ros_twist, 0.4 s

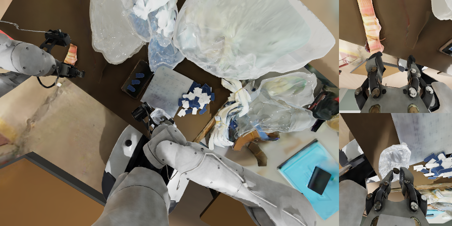R 261 63 72, 5 13 -99, 91 -42 -1, 16. L 302 474 79, 0 0 -100, 22 -98 0, 62. Camera 369 78 728, -8 -3 -100, 42 -91 0

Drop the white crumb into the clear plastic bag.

right_twist: {linear: {x: -0.001, y: -0.001, z: -0.001}, angular: {x: 0.00, y: 0.00, z: 0.01}}
right_gripper: {position: 0.029}
left_twist: {linear: {x: 0.004, y: 0.009, z: 0.002}, angular: {x: 0.00, y: 0.00, z: -0.02}}
left_gripper: {position: 0.063}
